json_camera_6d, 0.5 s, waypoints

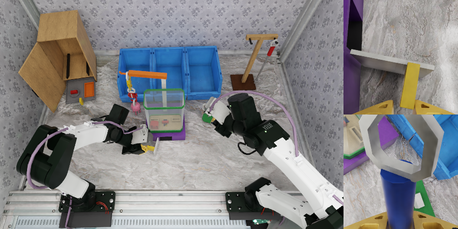R 159 8 839, -34 -19 92, 58 -81 5, 16. L -105 132 961, 69 40 61, -4 85 -52, 14. Camera 943, 0 -49 -87
{"right": {"position": [0.159, 0.008, 0.839], "rotation": [-0.740, -0.551, -0.386, 0.581, -0.813, 0.046], "gripper": 0.016}, "left": {"position": [-0.105, 0.132, 0.961], "rotation": [0.726, -0.334, -0.601, -0.038, 0.853, -0.520], "gripper": 0.014}}

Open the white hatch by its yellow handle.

{"right": {"position": [0.160, 0.008, 0.839], "rotation": [-0.738, -0.552, -0.388, 0.581, -0.813, 0.050], "gripper": 0.000}, "left": {"position": [-0.104, 0.115, 0.963], "rotation": [0.722, -0.282, -0.632, -0.097, 0.863, -0.496], "gripper": 0.024}}
